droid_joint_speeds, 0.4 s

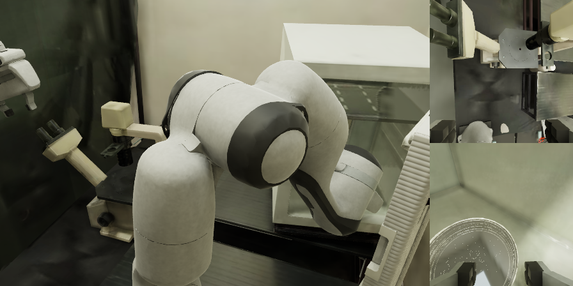R joints -49 4 12 -131 -100 176 144, 504 -562 275, 54 -47 -70, -62 -78 5, 43. L joints -2 -46 13 -137 -11 90 52, 302 301 483, 0 -35 -94, 0 -94 35, 78. Camera -312 -458 847, 82 29 -49, 33 -94 0

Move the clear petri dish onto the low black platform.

[0.00, -0.08, -0.01, -0.11, 0.17, 0.02, -0.17, 0.45, 0.00, 0.00, 0.00, 0.00, 0.00, 0.00, 0.00, 0.00]
